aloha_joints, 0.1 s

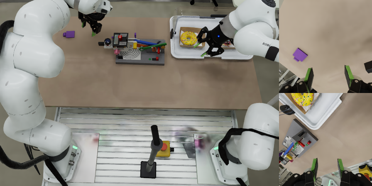R joints -110 48 128 -145 -17 127 81, 405 -243 200, 6 42 -91, -72 -61 -33, 48. L joints -13 13 0 -105 17 114 19, 593 318 107, -3 28 -96, -62 -76 -20, 70. Camera -208 25 1051, 42 1 -91, 2 -100 0
[-0.228, 0.230, -0.004, -1.834, 0.290, 1.998, 0.324, 0.80, -1.924, 0.838, 2.238, -2.538, -0.302, 2.218, 1.420, 0.54]

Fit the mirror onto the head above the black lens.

[-0.244, 0.261, 0.019, -1.804, 0.326, 1.982, 0.168, 0.80, -1.924, 0.838, 2.238, -2.538, -0.302, 2.218, 1.420, 0.55]
